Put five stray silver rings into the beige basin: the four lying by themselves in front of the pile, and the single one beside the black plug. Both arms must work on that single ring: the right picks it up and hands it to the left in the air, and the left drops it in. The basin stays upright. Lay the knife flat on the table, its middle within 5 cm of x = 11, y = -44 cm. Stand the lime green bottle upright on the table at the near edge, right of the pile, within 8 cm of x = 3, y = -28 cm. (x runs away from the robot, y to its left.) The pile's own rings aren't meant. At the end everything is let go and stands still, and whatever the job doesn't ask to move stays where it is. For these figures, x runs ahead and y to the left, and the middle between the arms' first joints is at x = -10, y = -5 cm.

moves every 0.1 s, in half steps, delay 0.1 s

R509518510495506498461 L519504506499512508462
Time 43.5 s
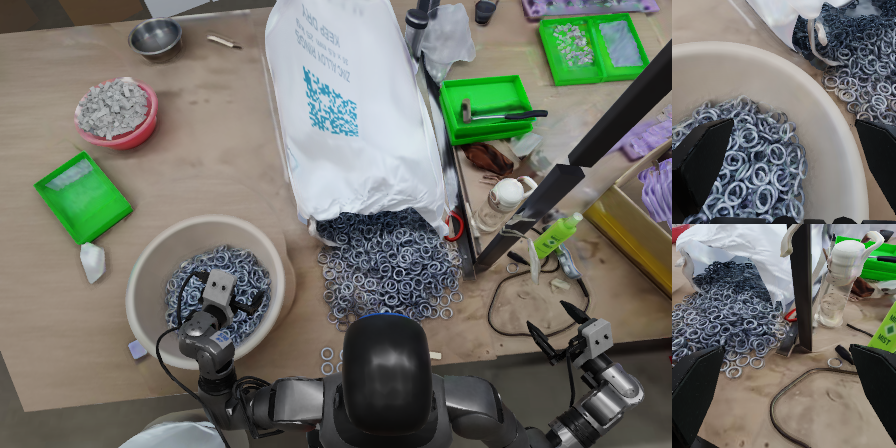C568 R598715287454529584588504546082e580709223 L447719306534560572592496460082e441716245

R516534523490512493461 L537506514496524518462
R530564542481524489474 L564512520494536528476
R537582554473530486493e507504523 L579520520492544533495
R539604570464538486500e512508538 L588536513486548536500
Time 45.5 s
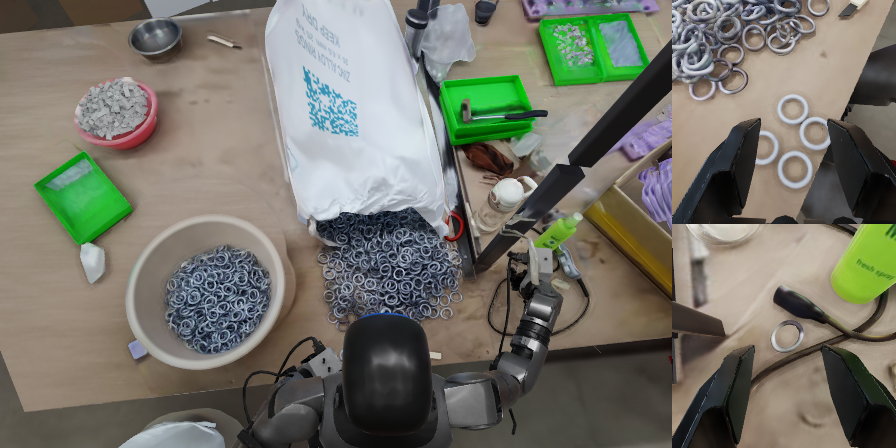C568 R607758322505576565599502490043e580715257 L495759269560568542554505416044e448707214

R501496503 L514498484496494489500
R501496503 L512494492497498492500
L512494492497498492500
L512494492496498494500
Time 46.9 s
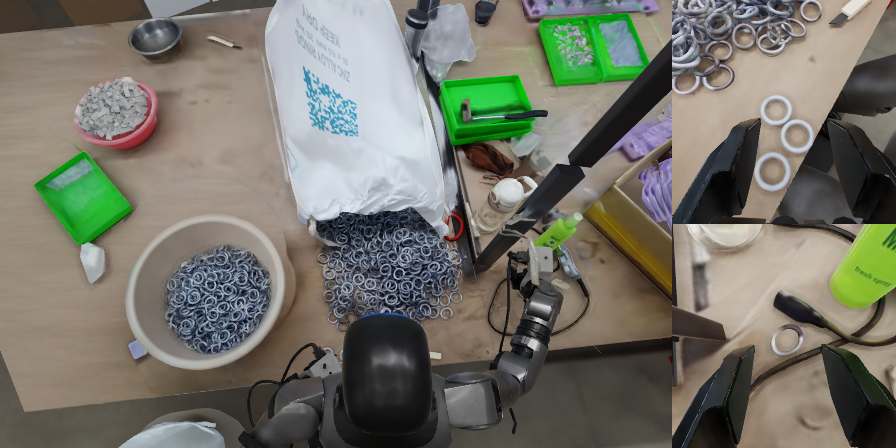C568 R607757323505575565600501490043e579714258 L497759267561567543558499418044e450706213

R505532522 L501534492480502530500
R504542515 L496540489482502525500
R502546505 L495540487489502515500
R497546501 L495534491494500508500
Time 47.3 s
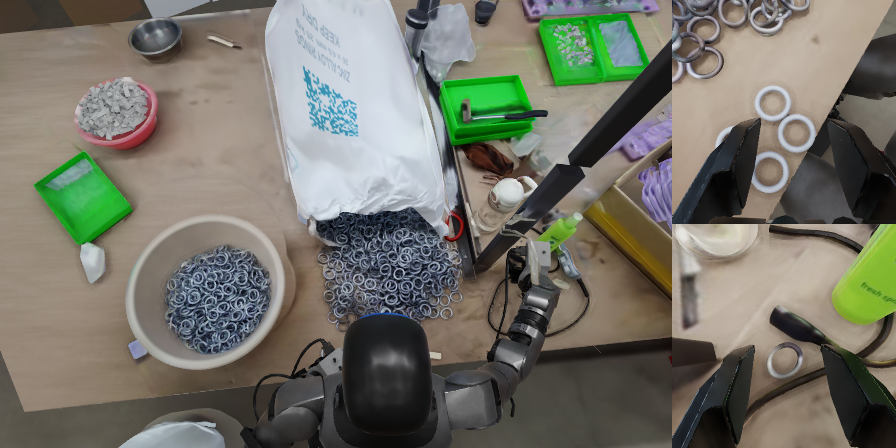C568 R608761327506575566599501490043e579712264 L498764267551578536558500418044e452712216

R495540496 L494526493498500505500
R495534496 L496518500
R494530493 L497512501
R490534487492500503500 L497506501
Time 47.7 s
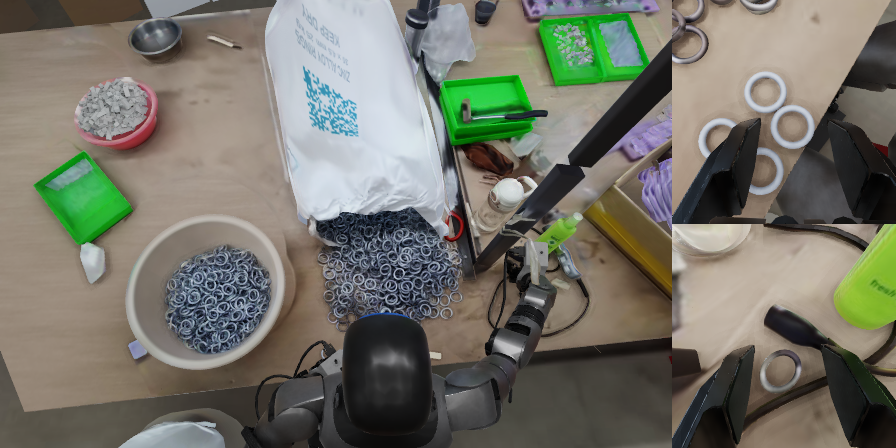C568 R610764329507573568599500490043e578710268 L497768266550580534558499419044e452713216

R488532482491500505500
R486532478490500507500
R488518488494500504500
R493510497
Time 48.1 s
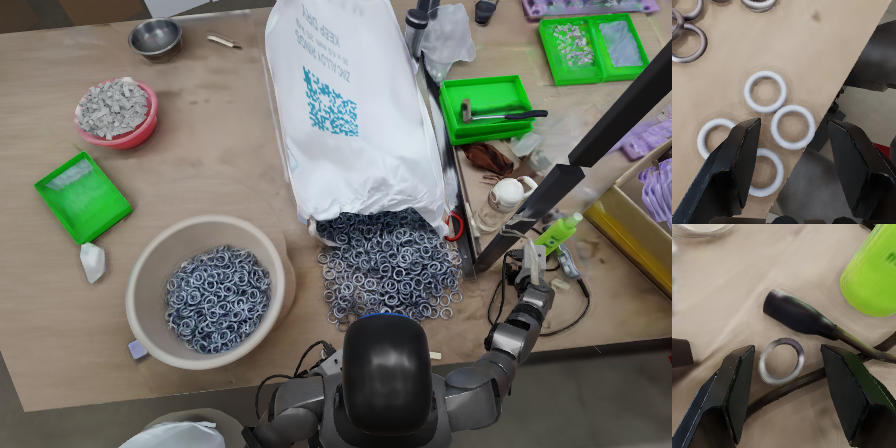C568 R609767327507575566599501489043e577709270 L497768266550580534558499419044e452714216

R493508497
R493508497
R495508496
R495506496
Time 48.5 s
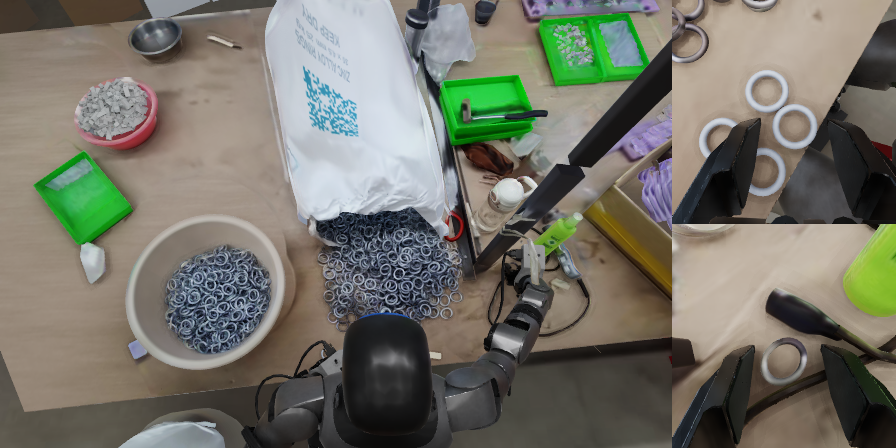C568 R609768327507575566599500490043e577709270 L497768266549580535558500418044e452714216

R495506496
R497506497
R497506497
R497506497
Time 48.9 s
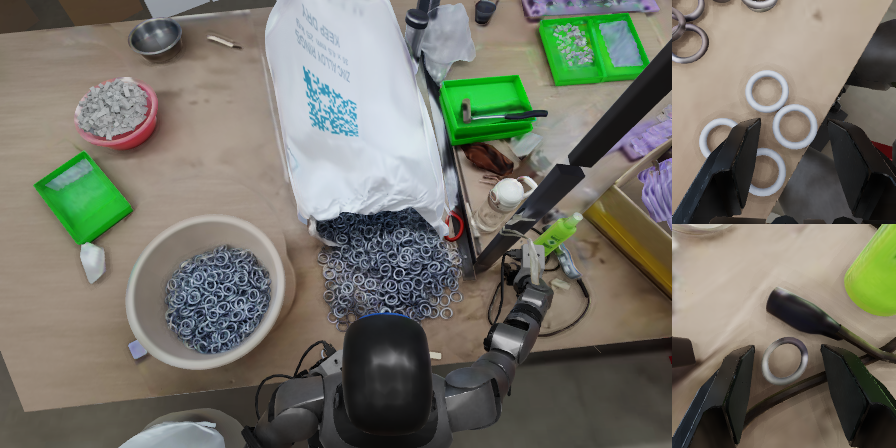C568 R608768327507575565599500490043e577709270 L497768266549580535558500418044e452714216

R497504497
R497504497
R499504497
R499504497
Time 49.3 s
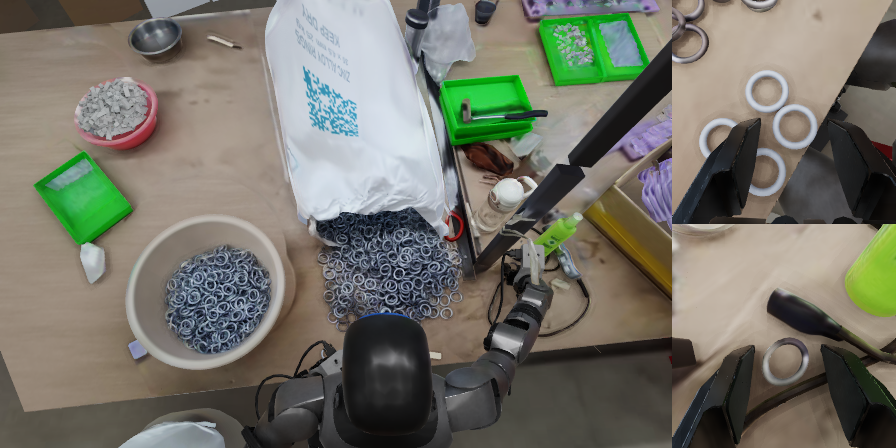C568 R608768327507575565599500490043e577709270 L497768266549580535558500418044e452714216

R499504497
R499502497
R499502497
hold
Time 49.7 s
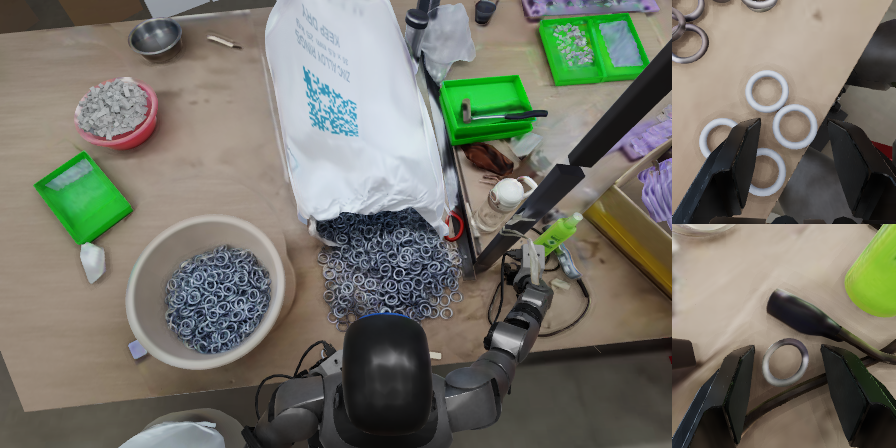C568 R608768328506575566599501490043e577709271 L497768266549580535558500418044e452714216

R499502497
hold
hold
hold
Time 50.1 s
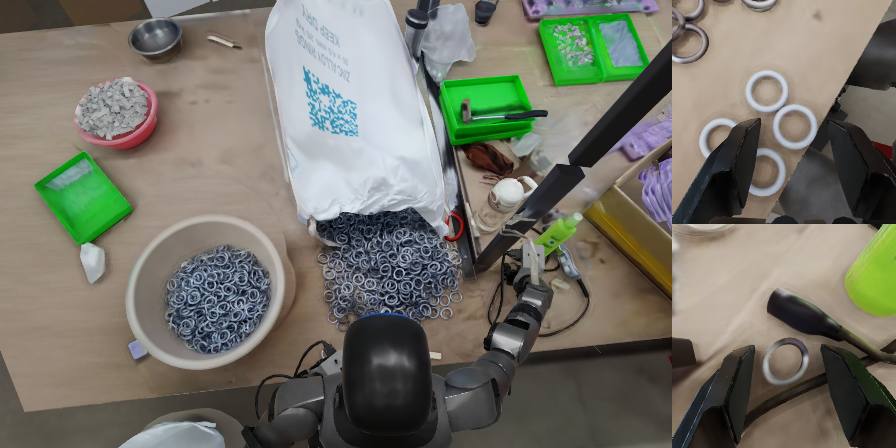C568 R608768327506575566599500490043e577709270 L497768266549580535558500418044e452714216

hold
R499504497500500500467 L500502500500500500466
R499506497500500500467 L500502500500500500466
R498506499500500500480 L498502499500500500479
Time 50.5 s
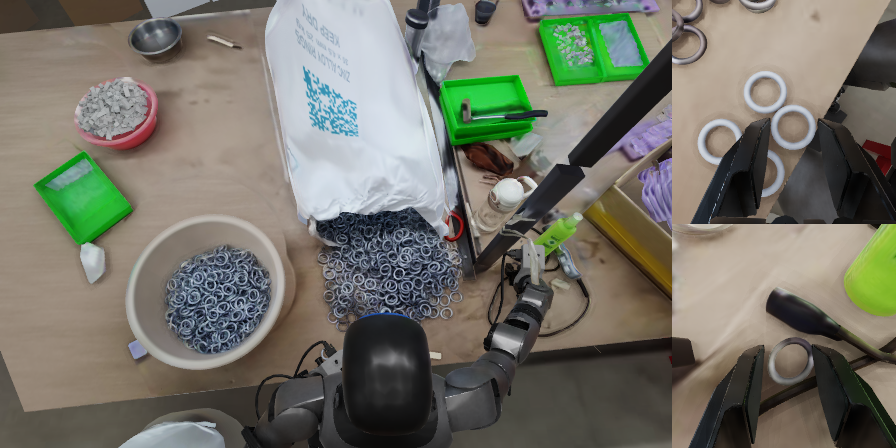C568 R609768327507575566599500490030e577709270 L497768266550580534557500418030e452714216

R498506499499500502483 L498502499500500500482
R496506498499500502483 L498486504501502498482
R497506497498498499483 L499470508499502497482
R496502498 L488444527503512488490
